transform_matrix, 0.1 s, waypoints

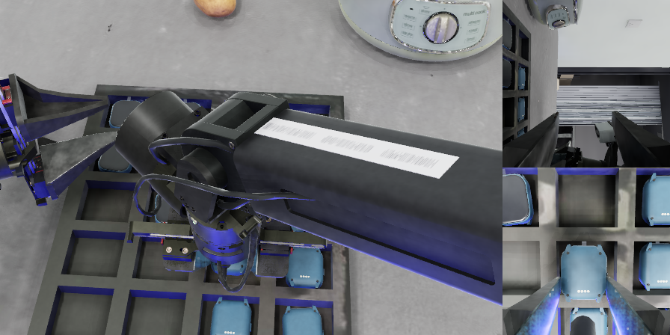R 261 41 64, 25 5 -97, 12 -99 -2, 38. L 328 179 159, 50 -87 1, 0 2 100, 48. Camera -34 -38 625, 58 11 -80, 19 -98 0
right matrix: 0.961 0.125 0.247 0.261 0.116 -0.992 0.050 0.041 0.251 -0.019 -0.968 0.064; gripper: 0.038
left matrix: 0.866 0.004 0.500 0.328 0.500 0.015 -0.866 0.179 -0.011 1.000 0.011 0.159; gripper: 0.048

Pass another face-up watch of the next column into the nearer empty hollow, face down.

right matrix: 0.961 0.124 0.249 0.262 0.122 -0.992 0.026 0.037 0.250 0.006 -0.968 0.062; gripper: 0.027
left matrix: 0.870 0.004 0.494 0.328 0.493 0.020 -0.870 0.179 -0.013 1.000 0.015 0.159; gripper: 0.049
